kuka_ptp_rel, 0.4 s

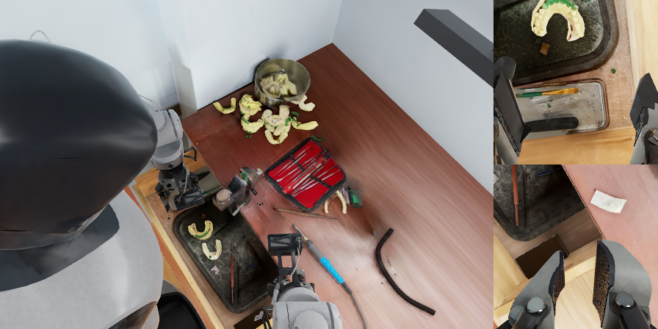R joints -33 -13 36 -132 -10 -7 61, 336 -170 105, 26 46 -85, 87 -50 0, 20. L joints 39 -21 -20 -129 38 -41 -55, 238 172 0, -6 -34 -94, -99 17 0, 74. Camera 139 -319 994, 27 43 -86, 85 -53 0

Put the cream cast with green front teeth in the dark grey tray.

END
